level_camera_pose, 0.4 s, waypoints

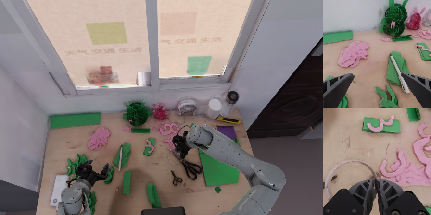R 82 1174 408, -40 91 7, 19 1 98, 6. L -320 1127 317, 18 59 79, 98 -3 -21, 79. Camera 1246, 0 87 50, 100 0 0
R521794352460591507519501598006 L420782329518559579598497479079

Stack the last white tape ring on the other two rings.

R559792367467591524559500581000
